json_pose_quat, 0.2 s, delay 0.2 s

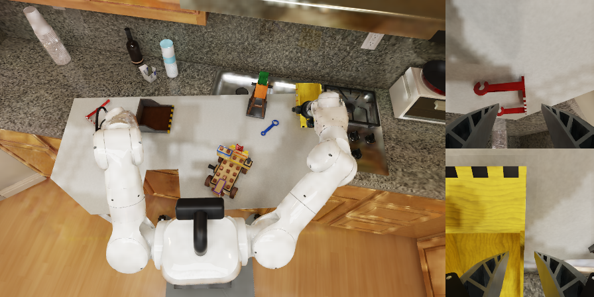R 641 -472 97, 57 0 -82, 1 100 0, 31. L 545 463 93, 40 56 -73, -71 69 14, 47. Camera -117 -39 1085, 48 -3 -88, -3 -100 2
{"right": {"position": [0.641, -0.472, 0.097], "rotation": [0.297, 0.004, 0.955, -0.001], "gripper": 0.031}, "left": {"position": [0.545, 0.463, 0.093], "rotation": [0.308, -0.340, 0.866, 0.201], "gripper": 0.047}}

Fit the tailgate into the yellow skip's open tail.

{"right": {"position": [0.641, -0.473, 0.097], "gripper": 0.030}, "left": {"position": [0.546, 0.474, 0.089], "rotation": [0.328, -0.374, 0.845, 0.198], "gripper": 0.048}}
